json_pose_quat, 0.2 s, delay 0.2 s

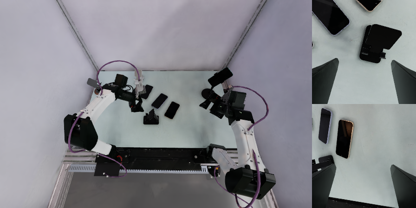R 255 -281 185, 70 22 -68, -24 -82 -51, 86. L 289 120 167, 8 -78 -62, -97 -21 14, 86. Camera -116 13 856, 51 2 -86, 1 -100 -2
{"right": {"position": [0.255, -0.281, 0.185], "rotation": [0.207, -0.892, 0.212, -0.341], "gripper": 0.086}, "left": {"position": [0.289, 0.120, 0.167], "rotation": [0.320, 0.720, -0.539, 0.297], "gripper": 0.086}}

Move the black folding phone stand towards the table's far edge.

{"left": {"position": [0.254, 0.112, 0.131], "rotation": [0.433, 0.566, -0.563, 0.418]}}
